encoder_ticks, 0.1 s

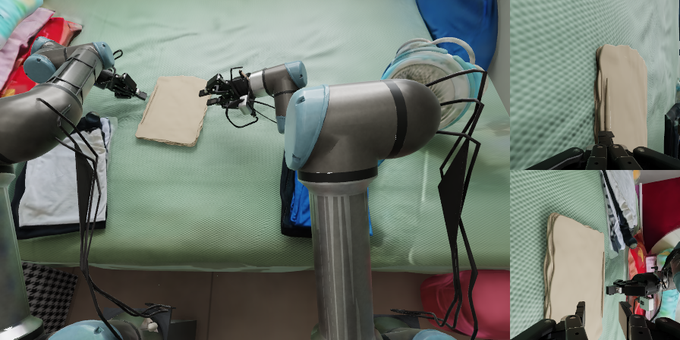R joints 98 -35 84 -166 -28 30, 690 179 102, 8 91 -42, 4 41 91, 40. L joints 105 -23 47 -89 -139 212, 756 425 31, -7 -80 -59, -5 -59 81, 1. Camera 79 0 814, 45 2 -89, 2 -100 -1
3158,1654,3005,162,1734,2385,40,3242,1786,2581,1041,467,4463,1

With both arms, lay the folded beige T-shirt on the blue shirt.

3166,1654,3008,128,1723,2411,40,3192,1669,2731,842,647,4319,16
